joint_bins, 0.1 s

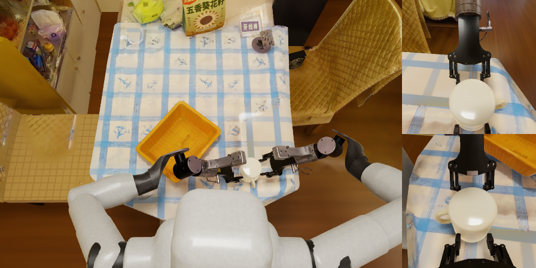R joints 75 68 -120 -88 42 -22 48, 307 -210 55, -9 74 -66, 99 12 0, 44. L joints -37 31 78 -103 -34 34 -14, 294 -113 48, 10 -74 -67, -99 -14 0, 45. Camera 33 38 1174, 34 -1 -94, -1 -100 1

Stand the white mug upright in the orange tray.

133 135 129 119 126 133 128 158 126 130 126 121 127 133 129 160
